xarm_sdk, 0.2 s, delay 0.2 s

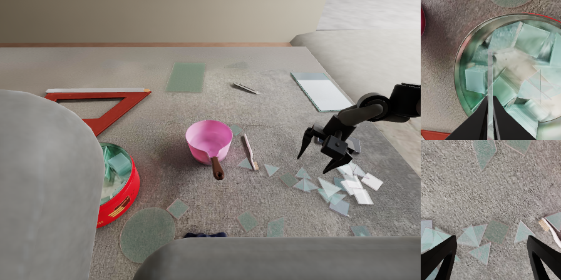R 411 -223 155, -22 33 -92, 55 82 16, 71. L 394 400 191, 18 -40 -90, -67 62 -41, 4. Base. Camera 62 59 603, 70 -1 -72, -1 -100 0
right.set_servo_cartesian([411.4, -223.5, 155.1, 170.3, -21.4, 149.5])
right.set_gripper_position(670)
left.set_servo_cartesian([394.5, 399.9, 190.9, -155.4, -9.2, -137.1])
left.set_gripper_position(38)
base.move(0.0, 0.0, 0.0)

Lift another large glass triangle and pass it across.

right.set_servo_cartesian([413.2, -257.5, 140.0, 172.8, -16.4, 156.4])
right.set_gripper_position(683)
left.set_servo_cartesian([390.5, 448.4, 184.0, -157.9, -9.2, -131.1])
left.set_gripper_position(0)
